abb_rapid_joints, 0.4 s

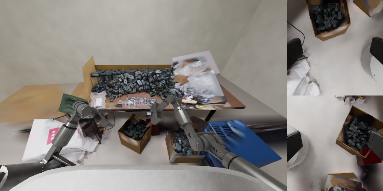R joints 148 -101 -89 -35 22 88 -80, 586 -31 126, 2 49 -87, 100 -2 1, 94. L joints -109 -85 113 -106 -21 98 14, 555 298 151, 29 -29 -91, -71 -70 0, 94. Torso joints 286. Base. Camera 58 1 858, 77 0 -64, 1 -100 1
T_ROB_R: MoveAbsJ [148.5,-101.2,-88.7,-34.9,22.1,88.1,-80.1], vmax, fine, tool0;
T_ROB_R: g_MoveTo 93.9;
T_ROB_L: MoveAbsJ [-109.5,-85.2,113.4,-106.0,-21.1,98.2,14.4], vmax, fine, tool0;
T_ROB_L: g_MoveTo 94.0;
Set_torso [286.0];
Set_base [0.0,0.0,0.0];

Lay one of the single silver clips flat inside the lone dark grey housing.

T_ROB_L: g_MoveTo 93.4;
Set_base [20.0,-0.8,-0.2];
